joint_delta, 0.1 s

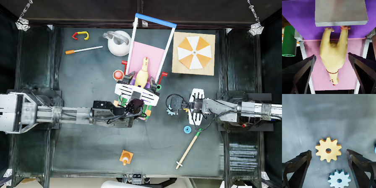R joints -6 -11 51 0 51 2, 19 -248 38, 0 -3 -100, -99 13 0, 59. L joints -2 17 -7 44 73 93, 131 -11 207, 65 -18 -73, 28 96 1, 60. Camera 11 3 855, 8 -1 -100, 1 -100 2

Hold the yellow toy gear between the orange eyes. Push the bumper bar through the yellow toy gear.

R500500500499500500501 L499497496499507501501
